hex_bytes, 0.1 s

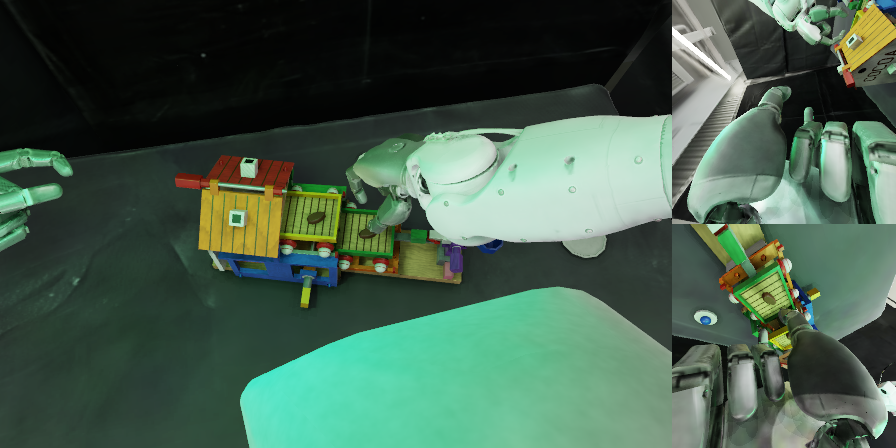R 48 662 324, -11 99 -8, 27 -5 -96, 34, tips -48 -73 199, -45 -115 199, -25 -78 97, -5 -81 92, 14 -86 82. L -304 487 270, 98 13 16, -20 56 81, 39, tips -49 71 197, -48 119 197, -27 76 99, -5 78 94, 13 84 84. Camera 799, 0 91 42, 100 0 0

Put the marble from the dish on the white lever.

81773270C83A79C88D9F580080080080080080080080080080080080080080080080080080080080080093C800800800800800800800800800800800800800800800
